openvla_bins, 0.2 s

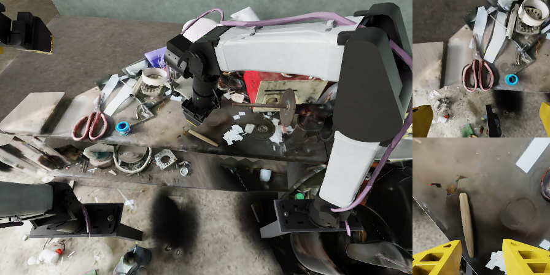R -17 -67 572, -10 37 92, 58 -74 36, 36. L -365 -177 383, 1 8 100, 100 1 -1, 94. Camera 547, 1 -52 -85

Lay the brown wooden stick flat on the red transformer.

126 132 129 127 127 126 93 128 128 128 128 128 128 255
